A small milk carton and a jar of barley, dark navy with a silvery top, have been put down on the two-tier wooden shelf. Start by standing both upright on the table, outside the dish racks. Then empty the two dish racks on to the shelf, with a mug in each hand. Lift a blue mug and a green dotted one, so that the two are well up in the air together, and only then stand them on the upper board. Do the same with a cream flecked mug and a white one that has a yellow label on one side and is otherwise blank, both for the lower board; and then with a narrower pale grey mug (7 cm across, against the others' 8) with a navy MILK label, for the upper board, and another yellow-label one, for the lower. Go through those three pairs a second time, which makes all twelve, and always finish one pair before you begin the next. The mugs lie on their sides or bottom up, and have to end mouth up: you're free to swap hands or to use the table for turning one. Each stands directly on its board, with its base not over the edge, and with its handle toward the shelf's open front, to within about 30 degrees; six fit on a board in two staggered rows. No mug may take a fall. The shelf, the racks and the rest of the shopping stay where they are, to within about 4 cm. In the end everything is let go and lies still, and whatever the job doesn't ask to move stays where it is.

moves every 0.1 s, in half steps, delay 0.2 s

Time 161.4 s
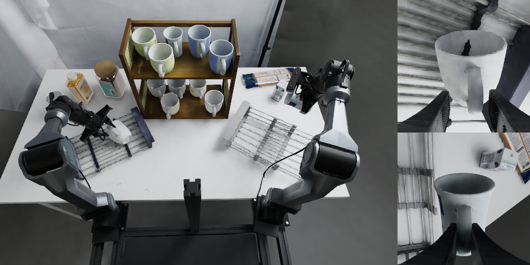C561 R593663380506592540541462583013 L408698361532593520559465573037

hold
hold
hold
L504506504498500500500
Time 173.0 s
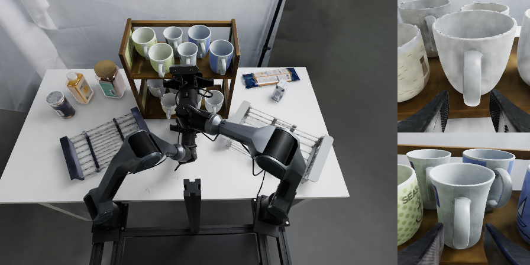C561 R489642394498517599600497502041 L487710390501526597600502499042

R494482496 L504470506508498496500
R496482498 L504472506508498496500
R497484480502498502500 L503476488506500496500
R496488462 L502484470502500498500
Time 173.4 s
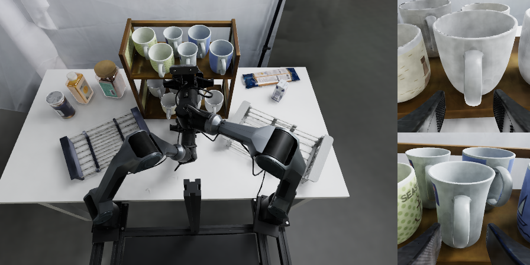C561 R489642394498517599600497502044 L487709390500525597600502499045

R510486438496500502500 L493484446
R526488425492500502500 L482486429
R528494440490502499500 L479490443
R547496453488502499500 L461484456498500498500
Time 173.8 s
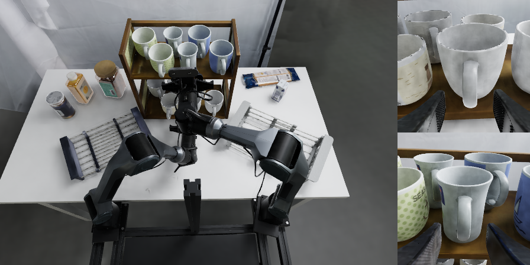C561 R489639388497516599600499503044 L487705385501523597600502498045

R564498460484504497500 L444478463496500496500
R576496460482504497500 L432472464
R584496467482506499500 L430470472
R586498473482506499500 L427470478498500498500
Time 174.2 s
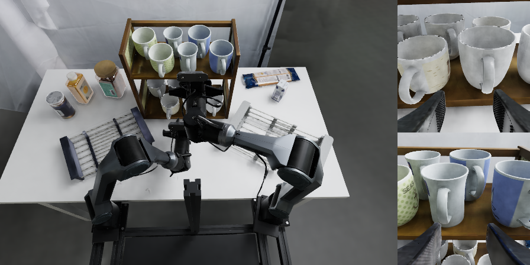C561 R497637380499522598600500501044 L480701378501524597600501499045

R588502477482506497500 L425472482
R591504483482506497500 L423474483496500496500
R593504485482506497500 L425478486
R591504485482506497500 L425482486494500496500
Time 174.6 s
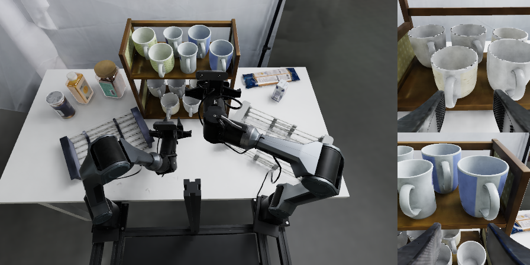C561 R510634376502530595600500498044 L468694375500523597600499500045

R589504485482504499500 L425484486
R587506485482504499500 L425484486496500498500
R585506485484504499500 L427486486
R569506486486502497500 L427486486496500498500
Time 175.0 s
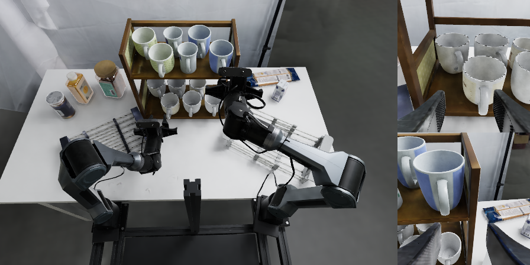C561 R527633374507538592600500492044 L455688373499523597600497502045

R555506489488500497500 L425486486496500498500
R543508491490498499500 L427486484496500498500
R522508495494498500500 L431488484496498498500
R506508496 L441492482
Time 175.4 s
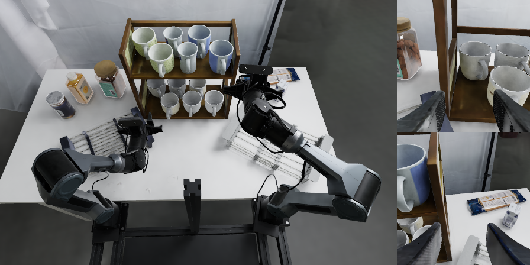C561 R539633372511544589599499488044 L441682371497522598600495504045

R496506500 L451496485494500500500
R494506500 L461500486494500500500
R494504500 L473506488494500500500
R494504500 L479508489494500502500
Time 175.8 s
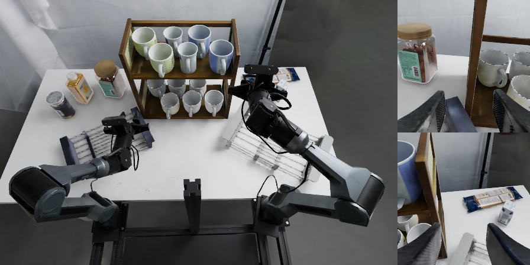C561 R542633371512545588599498487044 L431678370495521598599492507045

R496504500 L483510489494502502500
R498504500 L485508491494502502500
L486510491494502502500
L488510491494502500500
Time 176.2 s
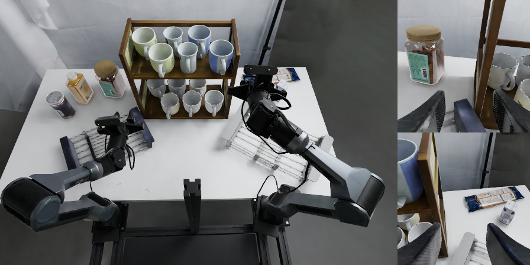C561 R541634371511546588599498489044 L426676369493520598599492509045

L488510491494502500500
L490512491494502500500
L496514494494502500500
L500516494494502500500
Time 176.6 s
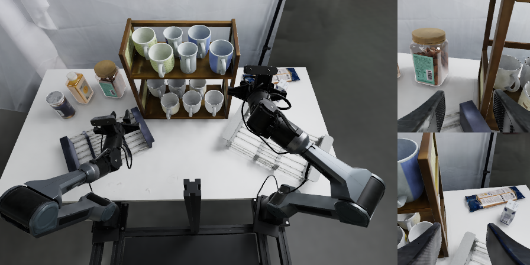C561 R541634371510546588599498489044 L423675368493520598599492509045

L502518494494502500500
L502516494494502500500
L502516496494502500500
L504516496494502500500
L504514496
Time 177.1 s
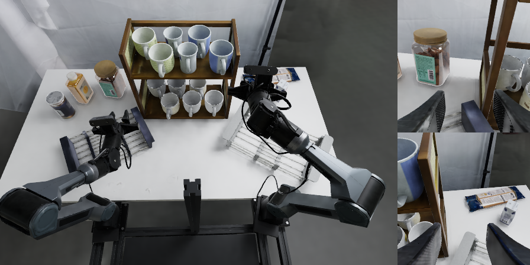C561 R541634371510546588599498489044 L423675368493520598599492509045

L502510498
L500506498
hold
hold
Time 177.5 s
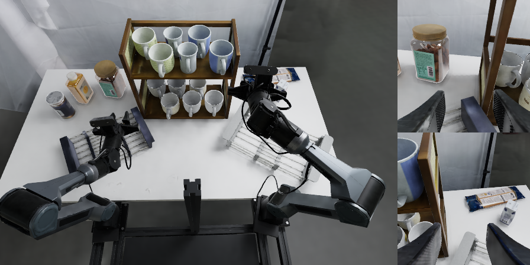C561 R541634371510546588599498489044 L423677367493522597599492509045

hold
hold
hold
hold
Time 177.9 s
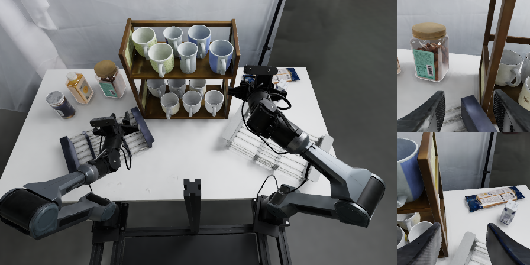C561 R541634371510546588599498489044 L423677367493523597599492508045

hold
hold
hold
hold
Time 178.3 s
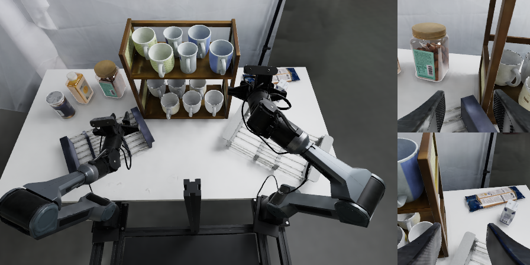C561 R541634371510546588599498489044 L423677367493523597599492508045

hold
hold
hold
hold
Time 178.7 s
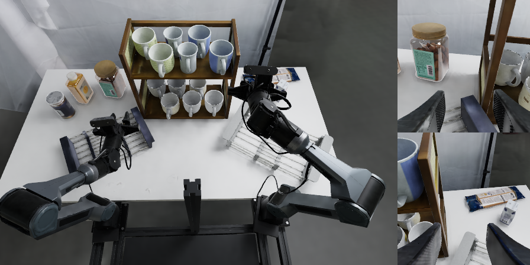C561 R541634371510546588599498489044 L423677367493523597599492508045

done
